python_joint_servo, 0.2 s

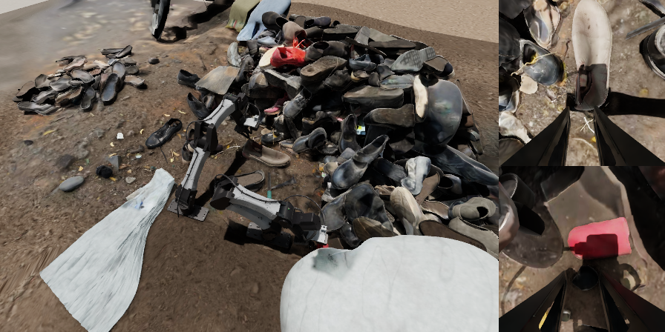R joints -88 33 15 -37 -2 5, 15 -392 36, 6 -57 -82, -100 1 -8, 47. L joints -11 141 143 -83 24 84, 483 44 130, 7 -43 -90, -99 8 -12, 34. Camera -414 -250 1008, 60 20 -78, 31 -95 0
right.servo_j([-1.532, 0.579, 0.260, -0.650, -0.040, 0.087])
right.gripper.move(0.047)
left.servo_j([-0.184, 2.456, 2.499, -1.447, 0.420, 1.458])
left.gripper.move(0.034)

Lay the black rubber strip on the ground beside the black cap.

right.servo_j([-1.532, 0.588, 0.250, -0.627, -0.042, 0.088])
right.gripper.move(0.048)
left.servo_j([-0.183, 2.458, 2.506, -1.483, 0.433, 1.466])
left.gripper.move(0.035)
